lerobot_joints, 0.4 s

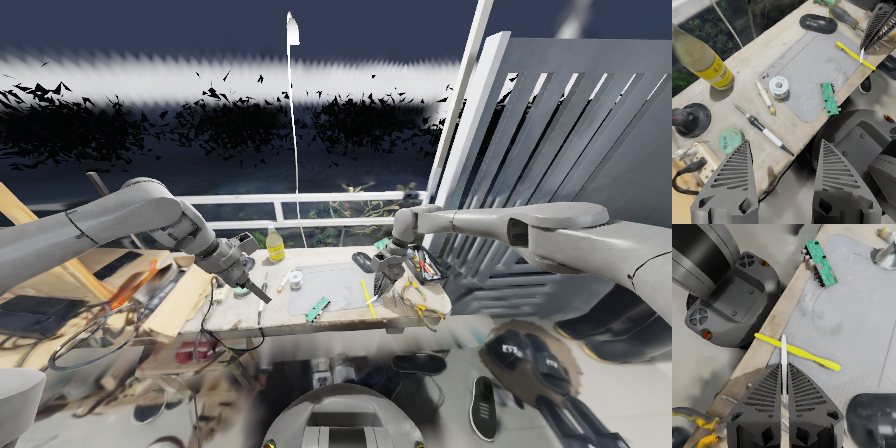R joints 30 -35 -107 -64 15 9 67, 523 -138 25, -14 21 -97, 83 55 0, 8. L joints 13 79 33 -122 -72 79 -13, 458 296 136, 24 -20 -95, -65 -76 0, 119. Base. Camera 45 27 666, 84 1 -54, 1 -100 0
{"right_j1.pos": 29.9, "right_j2.pos": -34.7, "right_j3.pos": -107.2, "right_j4.pos": -64.5, "right_j5.pos": 14.8, "right_j6.pos": 8.7, "right_j7.pos": 67.1, "right_grip.pos": 7, "left_j1.pos": 13.5, "left_j2.pos": 79.4, "left_j3.pos": 33.3, "left_j4.pos": -122.0, "left_j5.pos": -71.7, "left_j6.pos": 79.3, "left_j7.pos": -13.3, "left_grip.pos": 99, "forward.pos": 0.0, "left.pos": 0.0, "turn_left.pos": 0.0}

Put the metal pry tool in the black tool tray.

{"right_j1.pos": 36.3, "right_j2.pos": -36.5, "right_j3.pos": -111.5, "right_j4.pos": -70.0, "right_j5.pos": 19.4, "right_j6.pos": 6.6, "right_j7.pos": 67.8, "right_grip.pos": 0, "left_j1.pos": 13.5, "left_j2.pos": 79.4, "left_j3.pos": 33.3, "left_j4.pos": -122.0, "left_j5.pos": -71.7, "left_j6.pos": 79.3, "left_j7.pos": -13.3, "left_grip.pos": 99, "forward.pos": 0.0, "left.pos": 0.0, "turn_left.pos": 0.0}
